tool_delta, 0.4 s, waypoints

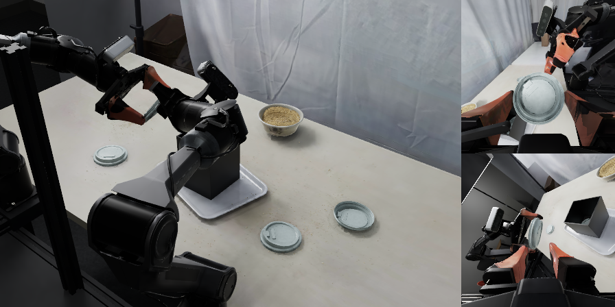R -113 526 889, -47 37 80, 66 75 4, 42. L -160 546 954, 85 31 -43, -48 11 -87, 90. Camera 834, 0 57 82, 100 1 0

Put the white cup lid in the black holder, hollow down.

R492479481510514514501 L503499500500501501497
